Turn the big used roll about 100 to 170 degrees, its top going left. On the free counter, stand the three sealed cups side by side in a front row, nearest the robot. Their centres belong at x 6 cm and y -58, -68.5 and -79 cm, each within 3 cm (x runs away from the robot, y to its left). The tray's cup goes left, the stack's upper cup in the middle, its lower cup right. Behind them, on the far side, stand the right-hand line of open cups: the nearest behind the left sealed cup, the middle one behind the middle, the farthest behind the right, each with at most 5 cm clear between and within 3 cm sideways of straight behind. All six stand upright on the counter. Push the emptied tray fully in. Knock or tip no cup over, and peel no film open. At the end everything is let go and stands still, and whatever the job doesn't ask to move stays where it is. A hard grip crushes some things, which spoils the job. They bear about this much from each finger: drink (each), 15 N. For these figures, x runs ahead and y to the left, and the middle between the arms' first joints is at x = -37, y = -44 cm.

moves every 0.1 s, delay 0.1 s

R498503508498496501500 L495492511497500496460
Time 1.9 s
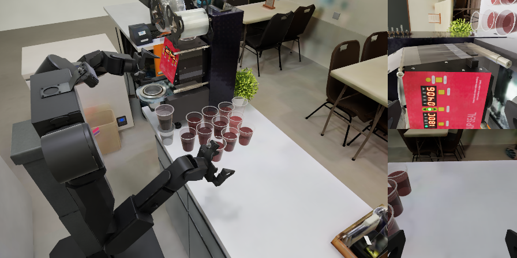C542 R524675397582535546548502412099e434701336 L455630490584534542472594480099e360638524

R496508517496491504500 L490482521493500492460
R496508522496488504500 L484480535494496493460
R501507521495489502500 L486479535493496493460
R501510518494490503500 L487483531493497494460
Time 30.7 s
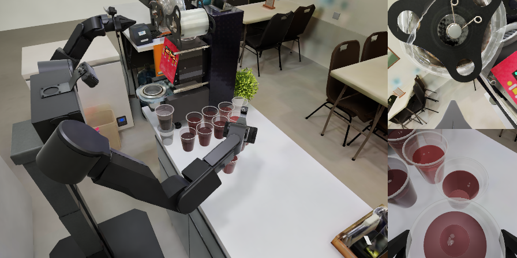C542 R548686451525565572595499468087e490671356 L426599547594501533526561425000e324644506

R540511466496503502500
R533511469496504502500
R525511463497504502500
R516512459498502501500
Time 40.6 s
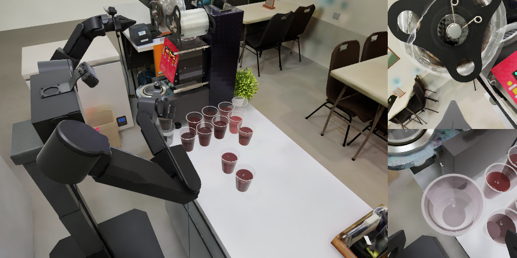C542 R460663460511568572599500484099e491667370 L426599547594501533526561425000e324644506

R498491500
R498492501
R500493501
R500495501
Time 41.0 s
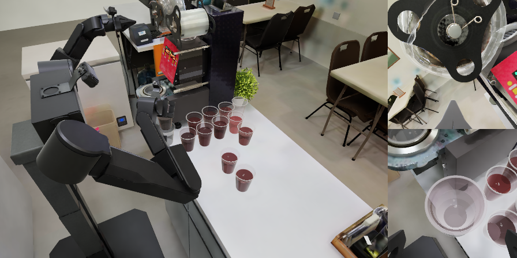C542 R459662460511567573599500486099e492667370 L426599547594501533526561425000e324644506

R500497501
hold
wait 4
R501508509
R503515517
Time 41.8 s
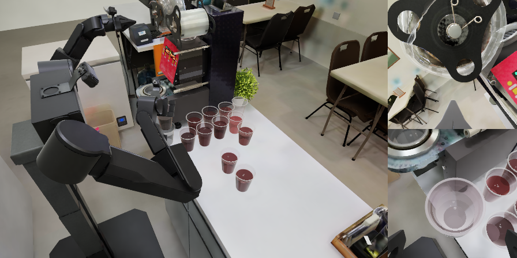C542 R459660461510565575599500487099e492666370 L426599547594501533526561425000e324644506

R503518513497501501500
R501519513497501501500e503494508
R499517515e503492508
R501516510496500499500
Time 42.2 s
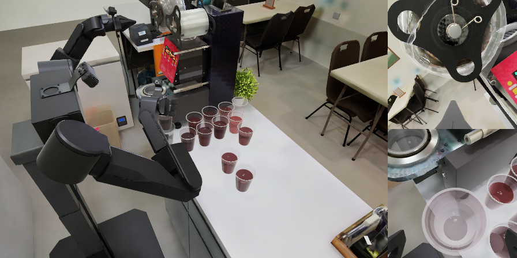C542 R460665466510565575599500487099e492665371 L426599547594501533526561425000e324644506

R502513508497501500500
R499511509
R498512509e501496507
R498514509e501495507
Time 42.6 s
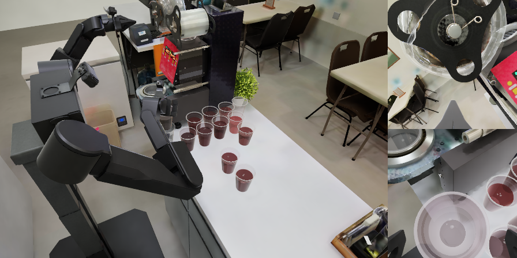C542 R461667468510565575599501486099e493664372 L426599547594501533526561425000e324644506

R500511508
R501511508
R498510507
R498511507
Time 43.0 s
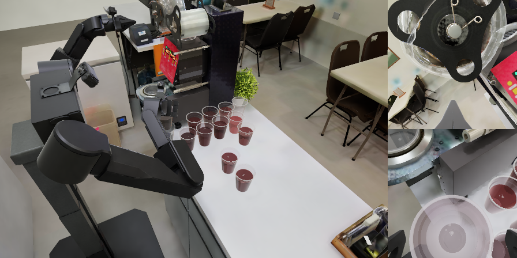C542 R462669471511566575599500485099e493663373 L426599547594501533526561425000e324644506

R497511508
R498512507
R497510504
R496509502
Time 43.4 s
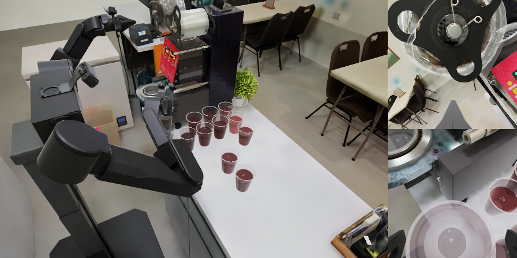C542 R462670472511565575599499485099e493663374 L426599547594501533526561425000e324644506

R496508502
R496508502
R496508502
R497507501
R498504501
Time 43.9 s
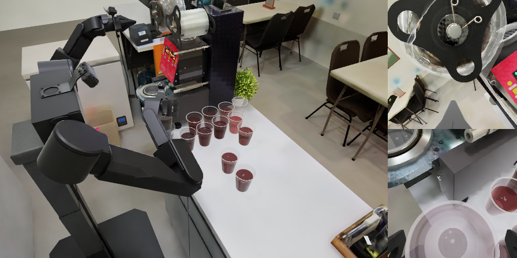C542 R462671473511566574599499486099e493663375 L426599547594501533526561425000e324644506

R499503500
R499502500
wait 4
R499501500500500500495
R499500500500500500495
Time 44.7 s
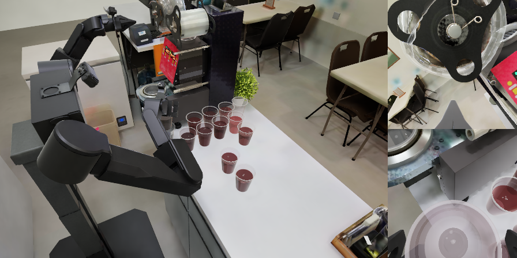C542 R461672473511567574599499486097e492663375 L426599547594501533526561425000e324644506

R499500500500500501495
R500500500500500500495
R501500500500500500495
R501499500500500500495
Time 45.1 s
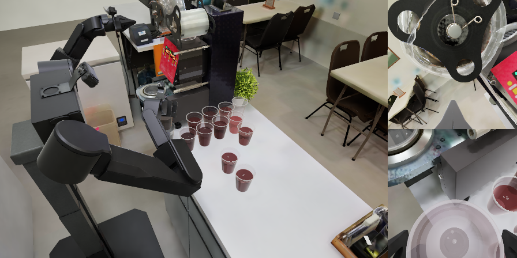C542 R461672473511567574599499486089e492663375 L426599547594501533526561425000e324644506

R501499500500501500495
hold
hold
hold
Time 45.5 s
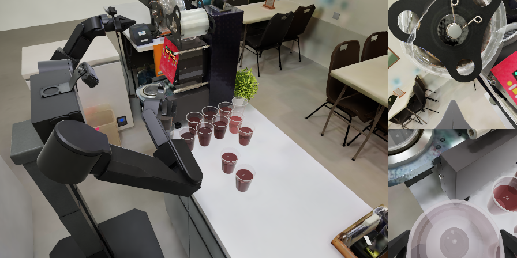C542 R461672473511567574599499486086e492663375 L426599547594501533526561425000e324644506

hold
R500493500
R500487500
R500474500
R500462501
R501464503505498498500
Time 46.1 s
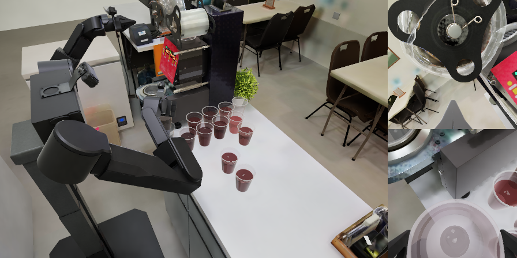C542 R461670472511571569599500484086e493662377 L426599547594501533526561425000e324644506

R500472503506498498500
R500488499e505491501
R499489499
R500488499502499498500
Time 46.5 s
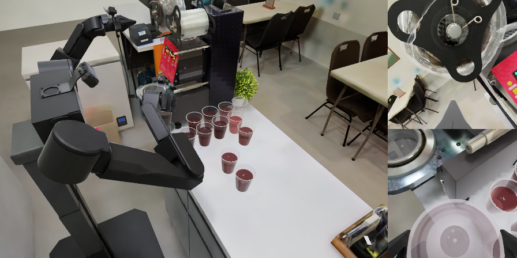C542 R461665473510569572599501485086e494659379 L426599547594501533526561425000e324644506

R500488499502499498500
R501492500
R501496500
R501498499
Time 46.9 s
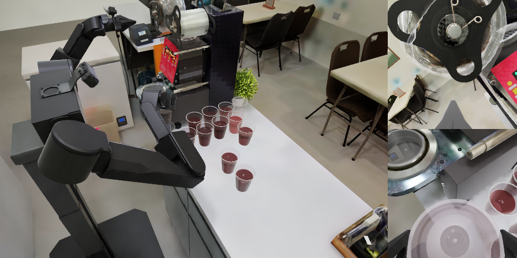C542 R461663473511567573599500486086e495658379 L426599547594501533526561425000e324644506

hold
hold
hold
hold
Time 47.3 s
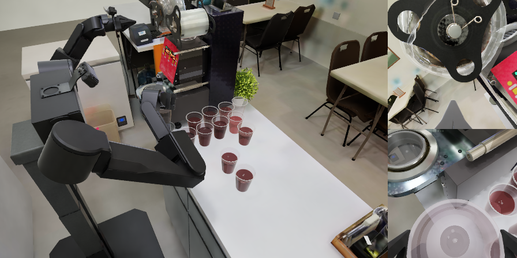C542 R461662473511567573599500486086e496657377 L426599547594501533526561425000e324644506

hold
R510501488
R519501476
R519502477
R520500478
R516499476e510495467
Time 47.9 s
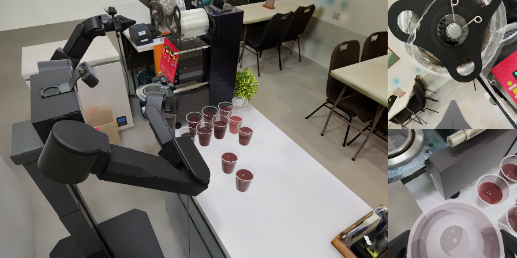C542 R466662466511568573599499486086e499656368 L426599547594501533526561425000e324644506

R524501467e512494456
R529501466
R526497469
R523497470
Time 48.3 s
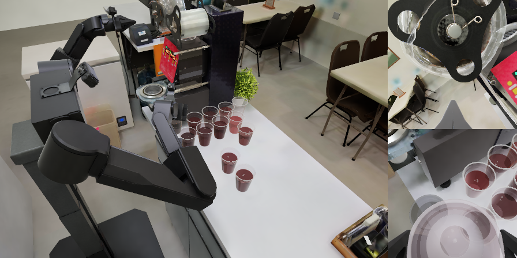C542 R475662453510568573599499487086e502654353 L426599547594501533526561425000e324644506

R524501468
R525502467
R523505467
R523506467
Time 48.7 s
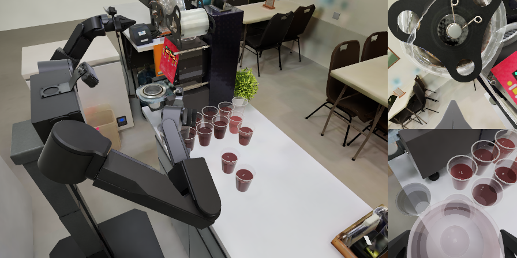C542 R484661442511567574599498487086e503650336 L426599547594501533526561425000e324644506

R523505466
R525504466500503501500
R525505466500503501500e486497457
R524506466e485496459
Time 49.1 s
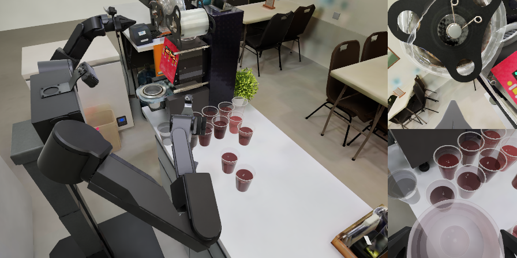C542 R493660430511566574599498487086e501646320 L426599547594501533526561425000e324644506

R525507467499503502500
R529507466498504501500
R533508466498505501500
R532510465498505502500
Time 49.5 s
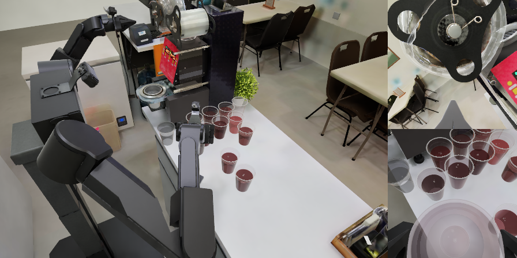C542 R500660418510566575599498489086e496641305 L426599547594501533526561425000e324644506

R532510464498505502500
R533509464498505502500
R533509464498505502500
R533510464498505502500e483491476
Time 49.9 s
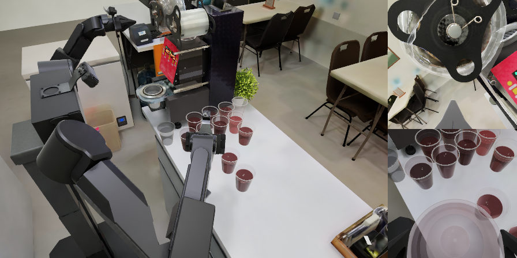C542 R509660407510566575599498488086e491635294 L426599547594501533526561425000e324644506

R532513463498505502500e483492478
R532514464499505502500
R527525470498505502500
R522536477498505502500
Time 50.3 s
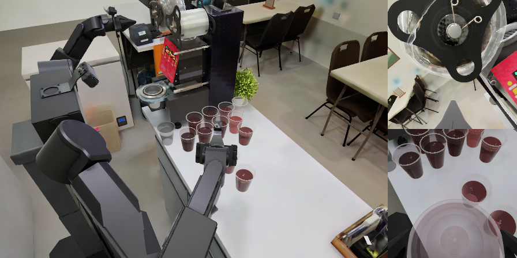C542 R517663396511565575599498487086e486632288 L426599547594501533526561425000e324644506

R514543482497503503500
R509546486497503503500
R507547490498504502500
R502549494498503504500
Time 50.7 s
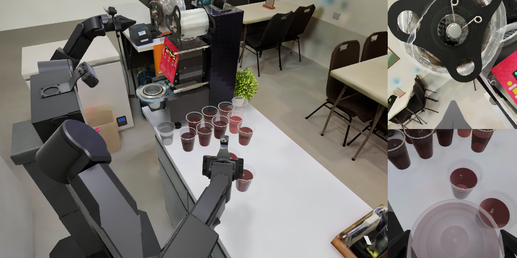C542 R522676392514565575599496485086e485633287 L426599547594501533526561425000e324644506

R499536498498501504500
R499531499499501503500
R500530498
R499534497498501504500
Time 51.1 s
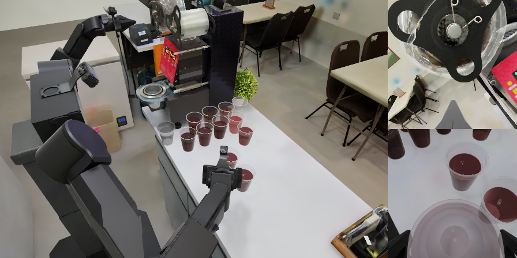C542 R522685392514566574599497485086e484637288 L426599547594501533526561425000e324644506

R499530498499501504500e497518505
R500525499499502503500e496516504
R500522498500502503500
R501516498
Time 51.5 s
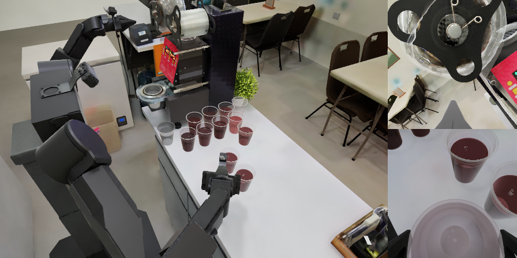C542 R521692392512566574599499486086e484641289 L426599547594501533526561425000e324644506

R501517497
R500518498
R499518499
R498519498
